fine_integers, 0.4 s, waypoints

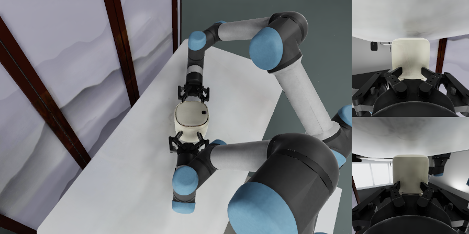R 568 -88 129, -40 92 0, -92 -40 0, 62. L 517 35 129, 39 -92 0, 92 39 0, 62. Camera 296 522 1017, 28 -49 -83, -87 -48 -1
56818,-8808,12921,-15038,9842,15037,6209,51701,3464,12889,9069,13768,-9064,6209

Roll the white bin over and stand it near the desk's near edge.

53349,-8558,12815,-14543,10263,14542,6179,48928,4146,12941,9512,13502,-9537,6217
